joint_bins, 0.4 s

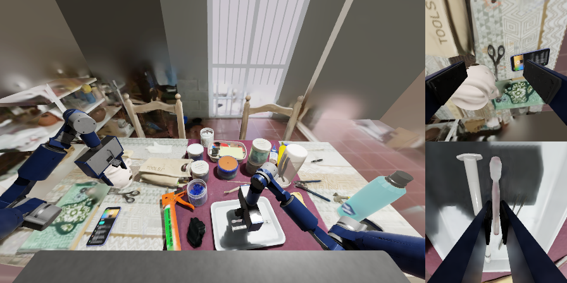R joints -66 85 50 -98 21 112 -52, 383 -152 25, 1 1 -100, 99 12 1, 10. L joints -130 -62 117 -102 -46 121 64, 508 441 197, 1 0 -100, -99 16 -1, 86. Torso joints 554. Base. Camera 115 1 719, 78 0 -63, 0 -100 1

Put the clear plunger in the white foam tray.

128 128 128 129 128 127 128 0 128 128 128 128 128 128 128 255 128 128 128 128
